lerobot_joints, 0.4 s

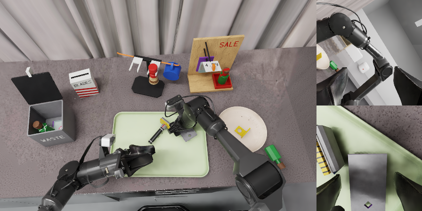R joints 30 103 -85 1 65 -2, 347 -103 31, 15 9 -99, 50 -87 0, 77. L joints -21 62 -34 64 -66 -114, 172 22 253, 18 -97 18, -56 5 83, 69. Camera 17 -8 848, 46 0 -89, -3 -100 -2
{"right_j1.pos": 30.2, "right_j2.pos": 103.0, "right_j3.pos": -85.3, "right_j4.pos": 0.9, "right_j5.pos": 65.5, "right_j6.pos": -1.8, "right_grip.pos": 78, "left_j1.pos": -21.3, "left_j2.pos": 61.9, "left_j3.pos": -33.8, "left_j4.pos": 63.7, "left_j5.pos": -65.7, "left_j6.pos": -113.5, "left_grip.pos": 69}

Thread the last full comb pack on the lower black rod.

{"right_j1.pos": 30.2, "right_j2.pos": 103.5, "right_j3.pos": -83.5, "right_j4.pos": 0.9, "right_j5.pos": 63.2, "right_j6.pos": -1.8, "right_grip.pos": 79, "left_j1.pos": -21.3, "left_j2.pos": 61.9, "left_j3.pos": -33.8, "left_j4.pos": 63.7, "left_j5.pos": -65.7, "left_j6.pos": -113.5, "left_grip.pos": 71}
